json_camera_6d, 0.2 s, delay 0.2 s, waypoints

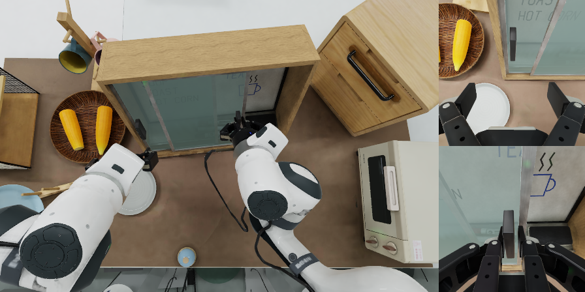R 60 -74 707, -9 -52 85, 99 -9 5, 19. L -227 18 608, -7 -32 94, 99 -11 4, 88. Camera 891, 2 -15 -99
{"right": {"position": [0.060, -0.074, 0.707], "rotation": [-0.046, -0.849, -0.527, 0.995, -0.088, 0.055], "gripper": 0.019}, "left": {"position": [-0.227, 0.018, 0.608], "rotation": [-0.090, -0.941, -0.327, 0.993, -0.109, 0.040], "gripper": 0.088}}

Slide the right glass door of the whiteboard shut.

{"right": {"position": [0.103, -0.068, 0.706], "rotation": [-0.069, -0.849, -0.524, 0.994, -0.106, 0.041], "gripper": 0.019}, "left": {"position": [-0.227, 0.019, 0.607], "rotation": [-0.088, -0.940, -0.329, 0.994, -0.105, 0.036], "gripper": 0.087}}
